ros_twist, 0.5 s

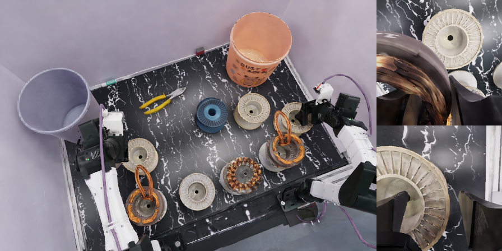R 303 -445 85, 69 3 -72, -1 -100 -5, 69. L 359 303 225, 39 -16 -90, -35 -94 2, 34. Camera 122 145 1045, 29 -11 -95, -33 -94 0

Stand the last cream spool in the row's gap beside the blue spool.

right_twist: {linear: {x: 0.000, y: -0.001, z: 0.000}, angular: {x: -0.01, y: -0.01, z: 0.00}}
right_gripper: {position: 0.028}
left_twist: {linear: {x: 0.000, y: 0.000, z: 0.000}, angular: {x: 0.00, y: 0.00, z: 0.00}}
left_gripper: {position: 0.000}
